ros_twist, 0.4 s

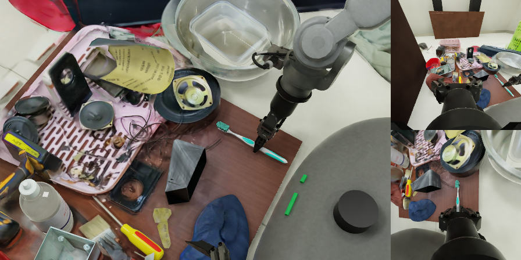R 320 -141 31, 14 34 -93, 0 -94 -35, 11. L 307 221 236, 81 -12 -58, -15 -99 -1, 97. Camera 169 359 965, 27 -43 -86, -85 -53 0

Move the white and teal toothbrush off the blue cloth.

right_twist: {linear: {x: 0.002, y: 0.001, z: -0.003}, angular: {x: 0.00, y: 0.00, z: 0.00}}
right_gripper: {position: 0.005}
left_twist: {linear: {x: 0.000, y: 0.000, z: 0.000}, angular: {x: 0.00, y: 0.00, z: 0.00}}
left_gripper: {position: 0.097}
